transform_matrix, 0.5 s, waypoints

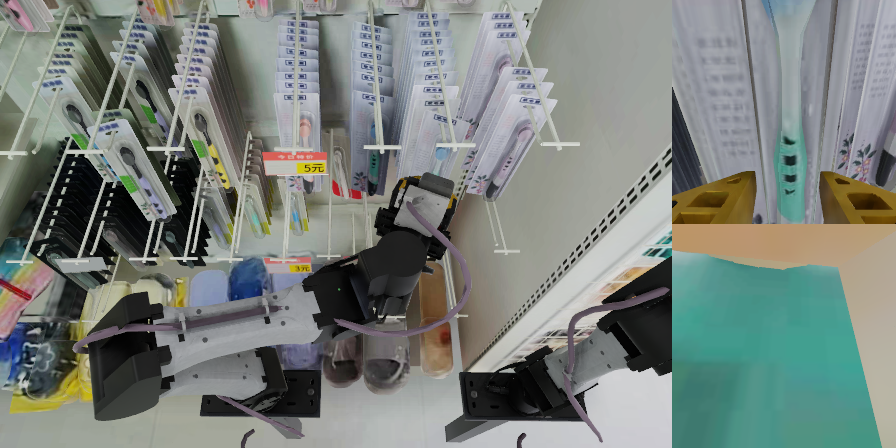R 270 -508 789, 83 -1 -56, -3 -100 -2, 94. L 231 -37 802, 93 -37 -2, -37 -93 -4, 30. Camera -151 80 1371, 49 2 -87, 1 -100 -2
right matrix: 0.563 -0.025 0.826 0.270 -0.029 -1.000 -0.011 -0.508 0.826 -0.018 -0.564 0.789; gripper: 0.094
left matrix: 0.002 -0.370 0.929 0.231 -0.047 -0.928 -0.370 -0.037 0.999 -0.043 -0.019 0.802; gripper: 0.030

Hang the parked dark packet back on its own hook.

right matrix: 0.563 -0.025 0.826 0.270 -0.028 -1.000 -0.010 -0.508 0.826 -0.018 -0.563 0.789
left matrix: -0.003 -0.378 0.926 0.230 -0.024 -0.926 -0.378 -0.038 1.000 -0.023 -0.006 0.810; gripper: 0.031
